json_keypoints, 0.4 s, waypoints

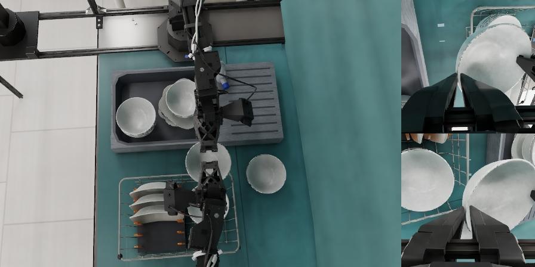R 48 -117 223, -2 40 -91, 0 91 40, 2. L 48 4 233, 0 -32 -95, 0 -95 32, 2. Camera 14 -285 1275, 2 29 -96, 100 -6 0
{"right": {"points": [50.3, -165.5, 333.3, 48.4, -127.0, 219.1, 48.4, -107.1, 227.9]}, "left": {"points": [47.9, 42.8, 346.1, 48.2, -6.3, 236.2, 48.2, 14.1, 229.1]}}

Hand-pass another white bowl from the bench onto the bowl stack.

{"right": {"points": [50.4, -165.4, 333.2, 48.7, -126.7, 219.2, 48.6, -108.4, 227.1]}, "left": {"points": [47.9, 44.6, 348.7, 48.3, -20.7, 244.5, 48.4, 30.4, 226.5]}}
